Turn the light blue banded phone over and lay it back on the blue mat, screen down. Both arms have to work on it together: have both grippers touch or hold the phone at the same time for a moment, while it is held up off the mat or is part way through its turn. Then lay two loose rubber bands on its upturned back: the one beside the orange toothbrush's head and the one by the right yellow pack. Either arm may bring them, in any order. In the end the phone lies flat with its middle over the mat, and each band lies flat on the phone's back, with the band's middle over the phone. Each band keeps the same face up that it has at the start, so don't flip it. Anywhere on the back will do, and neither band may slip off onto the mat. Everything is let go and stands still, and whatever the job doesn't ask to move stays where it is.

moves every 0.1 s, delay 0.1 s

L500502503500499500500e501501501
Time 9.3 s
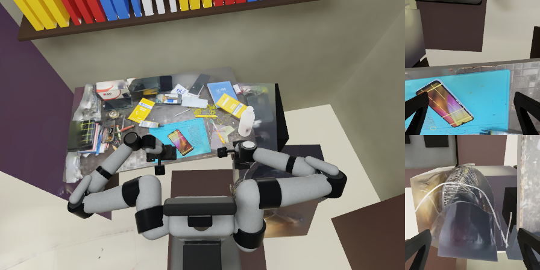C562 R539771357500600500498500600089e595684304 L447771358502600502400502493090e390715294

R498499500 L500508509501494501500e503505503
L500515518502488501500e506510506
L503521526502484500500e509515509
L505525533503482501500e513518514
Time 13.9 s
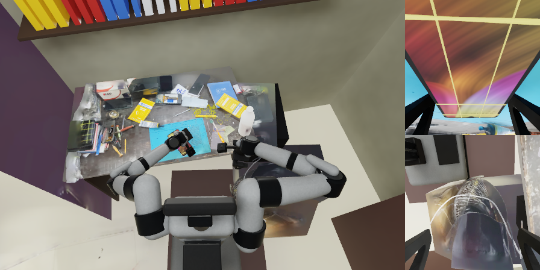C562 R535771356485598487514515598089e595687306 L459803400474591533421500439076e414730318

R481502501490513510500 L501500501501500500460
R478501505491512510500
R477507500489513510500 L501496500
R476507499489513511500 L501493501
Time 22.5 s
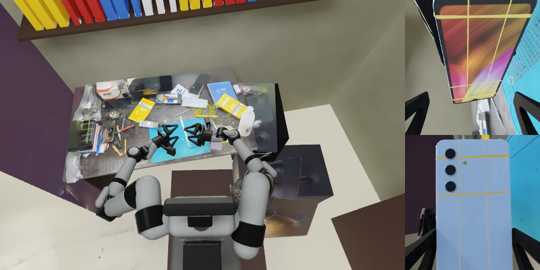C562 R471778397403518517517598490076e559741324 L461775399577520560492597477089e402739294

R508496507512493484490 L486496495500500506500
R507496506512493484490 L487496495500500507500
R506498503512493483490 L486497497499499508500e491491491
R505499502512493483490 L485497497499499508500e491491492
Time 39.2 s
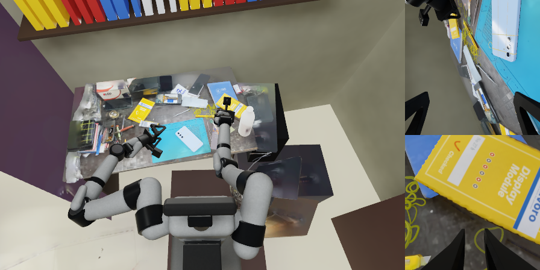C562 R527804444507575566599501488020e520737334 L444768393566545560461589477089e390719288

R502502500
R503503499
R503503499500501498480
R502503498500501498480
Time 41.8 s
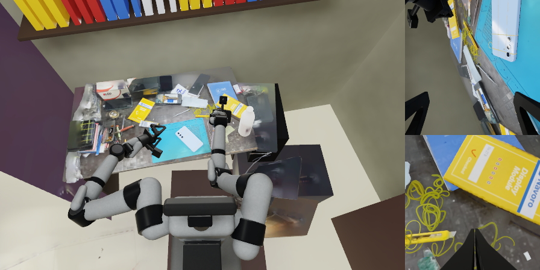C562 R518793437504574567600500494001e515748323 L444768393566545560461589477089e390719288

R475503479500486500499
R474507477499486500499
R474506478499487500499
R473503479500487500499
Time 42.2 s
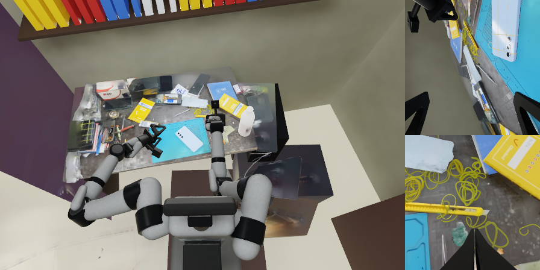C562 R508794430494574567600499510001e518754317 L444768393566545560461589477089e390719288

R470502478500486501499
R482503485499491501499
R482503485499491501499
R473500482500488501499
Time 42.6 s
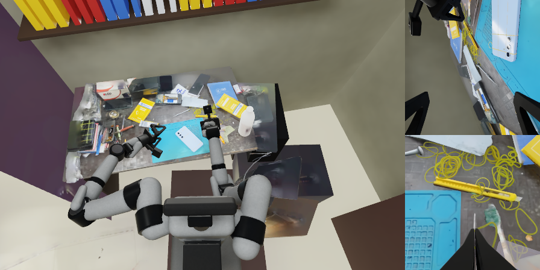C562 R501794423486574565597498523001e521758312 L444768393566545560461589477089e390719288

R465501477500485501499
R480503484499491501499
R482503485499491501499
R473501482500488501499
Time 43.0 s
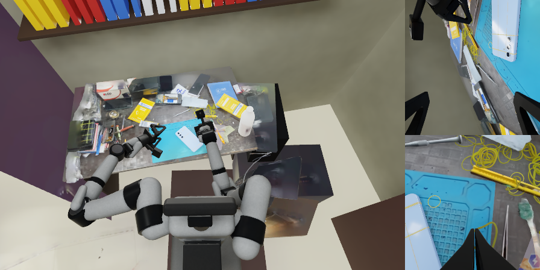C562 R491794417476574563593499537001e525760308 L444768393566545560461589477089e390719288

R465501477500485501499
R479502484499490501499
R482505485499490500499
R474506481500486501499
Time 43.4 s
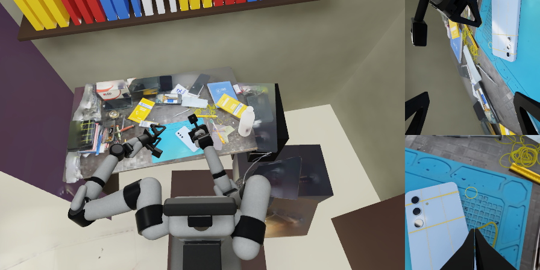C562 R481795409467575558586499550001e528761307 L444768393566545560461589477089e390719288

R473506481500485501499
R480506487500486501499
R481507490501485500499
R487509493500490500499
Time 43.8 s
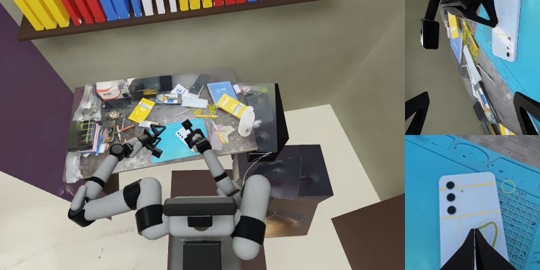C562 R471799402456575549574499567001e532761306 L444768393566545560461589477089e390719288

R493509495499495501499
R497505499
R497504499
R498503499500499500514
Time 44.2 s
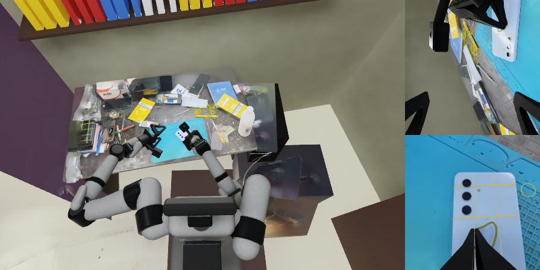C562 R470801401455575548572499569001e534761307 L444768393566545560461589477089e390719288

R498501499500499501512
R499501499500499501509
hold
hold
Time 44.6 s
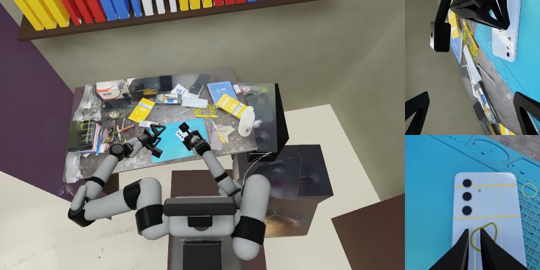C562 R470801401454575549572499569012e534761307 L444768393566545560461589477089e390719288

hold
R499496499
R499492500
R502484501500501500500
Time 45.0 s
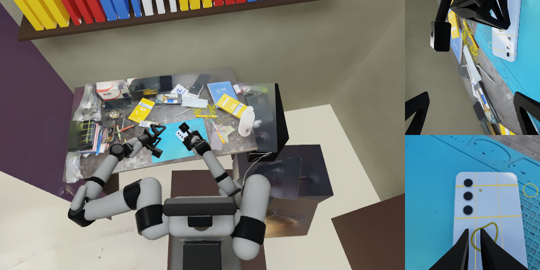C562 R470800401454574548572500570012e534760307 L444768393566545560461589477089e390719288

R504479503
R515481510500505499500
R525488515499509499500
R532494519499511499509
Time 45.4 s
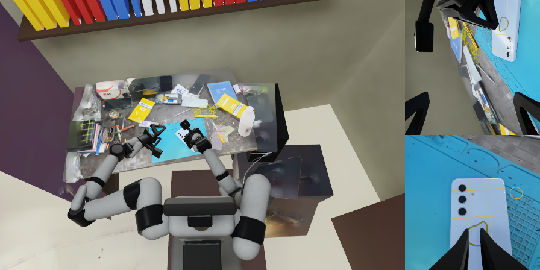C562 R475795403457576549576501565012e534760308 L444768393566545560461589477089e390719288

R533495520500510499509
R531495519500508499505
R532496520500508499500
R532497520499508499500
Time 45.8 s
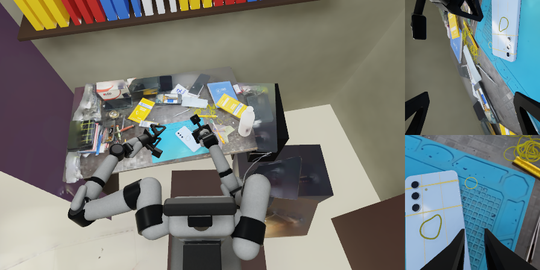C562 R490794412465576554584500554020e535759310 L444768393566545560461589477089e390719288

R532499519499509499500
R531499518499508499500
R530500519499508499500
R531502520499508499500
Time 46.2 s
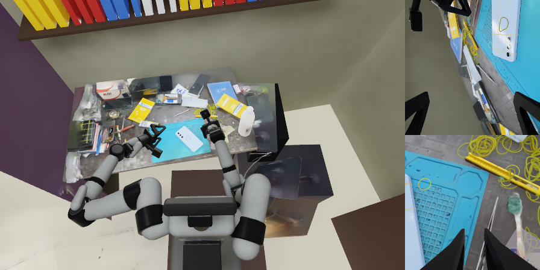C562 R502796418472578556589500545020e535758312 L444768393566545560461589477089e390719288

R529503519500508499500
R526503517500508499500
R522503515500507499500
R515500512501505499500
